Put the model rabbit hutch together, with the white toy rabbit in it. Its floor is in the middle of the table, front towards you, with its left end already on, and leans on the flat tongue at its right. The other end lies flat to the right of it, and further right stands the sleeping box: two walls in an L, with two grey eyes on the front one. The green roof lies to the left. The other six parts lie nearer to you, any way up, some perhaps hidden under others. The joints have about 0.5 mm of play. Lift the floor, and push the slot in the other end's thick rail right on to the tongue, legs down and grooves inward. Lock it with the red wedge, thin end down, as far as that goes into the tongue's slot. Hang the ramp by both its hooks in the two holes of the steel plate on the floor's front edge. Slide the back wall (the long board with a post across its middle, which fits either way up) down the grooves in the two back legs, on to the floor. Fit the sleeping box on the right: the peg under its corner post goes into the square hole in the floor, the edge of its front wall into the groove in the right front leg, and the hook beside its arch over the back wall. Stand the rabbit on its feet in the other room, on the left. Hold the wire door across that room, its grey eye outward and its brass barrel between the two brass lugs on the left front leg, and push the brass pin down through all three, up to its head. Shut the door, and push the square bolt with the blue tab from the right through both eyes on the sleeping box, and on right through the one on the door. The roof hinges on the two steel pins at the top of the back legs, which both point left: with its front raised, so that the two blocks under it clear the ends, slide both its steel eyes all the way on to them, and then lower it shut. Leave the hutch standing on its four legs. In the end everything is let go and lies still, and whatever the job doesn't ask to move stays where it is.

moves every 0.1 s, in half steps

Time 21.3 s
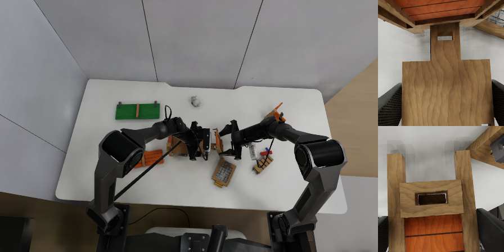C565 R532725334431572498501498400080 L515733336551586497494500400080

R504502498500504510490
R504500498501504514490
R502500498501504516490
R502500498501504518490
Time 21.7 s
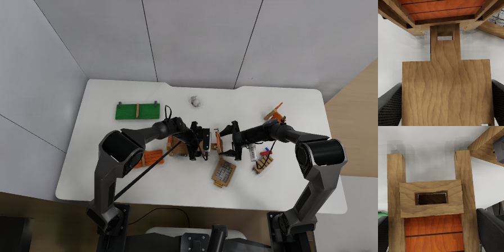C565 R532725334427568501498499400080 L515733336551586497494500400080

R502500498501506518490
R502500498501506520490
R502500498501506522490
R500502498501506524490
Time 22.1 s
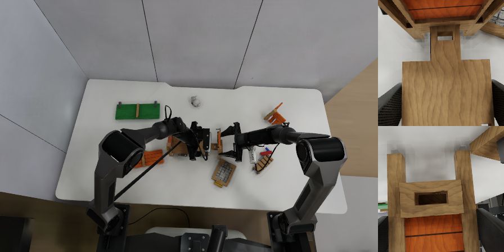C565 R532725334420560504494499400080 L515733336551586497494500400080

R500502498501508524490
R496500500501506516490
R492500500500502508490
R494500500
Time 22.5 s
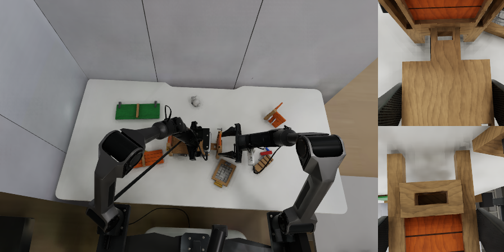C565 R532725334416553507491499400080 L515733336551586497494500400080

R496500500
hold
hold
R494500502500496508490
R492500502503494512490
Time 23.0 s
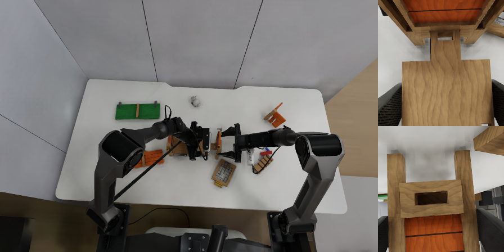C565 R531725334415552507492499400080 L515733336551586497494500400080

R486500503502496510490
R484500501500498504490
R482500503
R478500503
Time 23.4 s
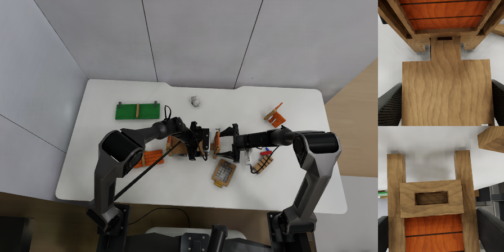C565 R529726334413549505493499400080 L515733336551586497494500400080

R476498503
R478498503 L504498502
R482496503 L504496502
R488496503 L504496502
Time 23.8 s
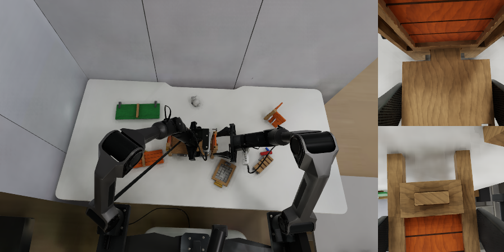C565 R526726335413549505493499400080 L514733336551586497494500400080

R490494500500500498490 L504498502
R490496500500502496490 L504498502
R490496502 L504498502
R490496502502502494490 L504498502
